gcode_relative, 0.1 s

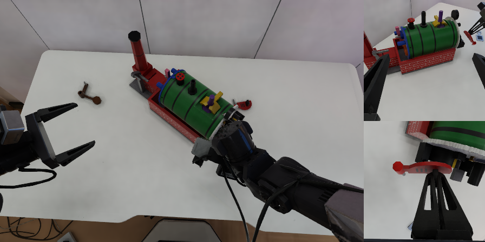R 325 -91 138, 52 19 -83, 84 -29 46, 6. L 319 231 277, 55 -83 -14, -83 -55 0, 97. Camera 146 11 729, 39 1 -92, 4 -100 0

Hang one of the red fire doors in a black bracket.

T1 G91 G1 X2.2 Y-2.6 Z0.0 A3.1 B0.0 C-2.6 S0.0
T2 G91 G1 X0.0 Y0.0 Z0.0 A0.0 B0.0 C0.0 S97.6
